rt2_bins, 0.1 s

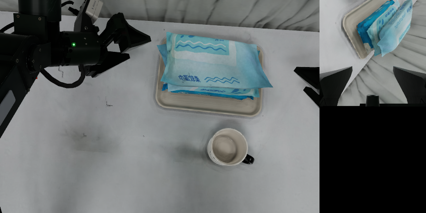R 481 -232 132, 52 62 -58, 19 58 79, 81. L 500 113 174, 34 -76 -56, -14 55 -82, 79. Camera 268 41 712, 22 2 -97, 10 -100 0

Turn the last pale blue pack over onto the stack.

0 128 128 128 128 128 128 8 129 127 128 128 128 127 12
